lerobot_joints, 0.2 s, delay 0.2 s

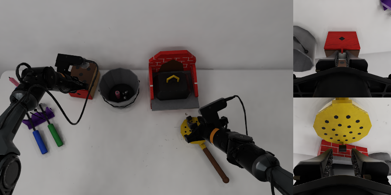R joints 16 100 -45 -74 -7 66, 388 -163 82, 58 28 -77, -43 90 0, 34. L joints -1 125 -97 -7 43 11, 524 256 99, 41 -7 -91, 17 99 0, 16. Camera 143 -3 776, 44 0 -90, 0 -100 0
{"right_j1.pos": 15.9, "right_j2.pos": 100.4, "right_j3.pos": -45.0, "right_j4.pos": -73.6, "right_j5.pos": -6.8, "right_j6.pos": 65.8, "right_grip.pos": 34, "left_j1.pos": -0.5, "left_j2.pos": 124.7, "left_j3.pos": -97.0, "left_j4.pos": -7.4, "left_j5.pos": 42.7, "left_j6.pos": 10.9, "left_grip.pos": 16}

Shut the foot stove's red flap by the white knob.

{"right_j1.pos": 15.9, "right_j2.pos": 100.4, "right_j3.pos": -45.0, "right_j4.pos": -73.6, "right_j5.pos": -6.8, "right_j6.pos": 65.8, "right_grip.pos": 34, "left_j1.pos": -0.7, "left_j2.pos": 126.2, "left_j3.pos": -100.2, "left_j4.pos": -7.0, "left_j5.pos": 44.4, "left_j6.pos": 10.1, "left_grip.pos": 10}
